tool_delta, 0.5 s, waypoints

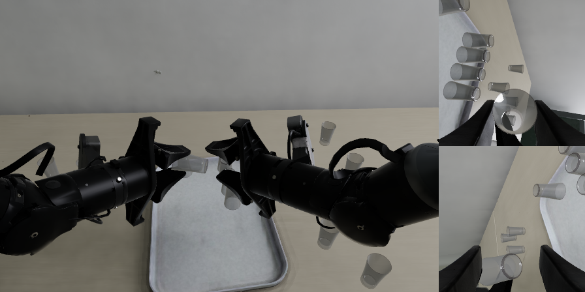R -2 314 352, -70 30 65, 28 95 -14, 50. L -70 308 346, 60 34 72, 25 -94 23, 32. Camera 462, -1 63 78, 100 2 0

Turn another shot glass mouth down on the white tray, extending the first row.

R492497507509502530495 L488501511488498477496
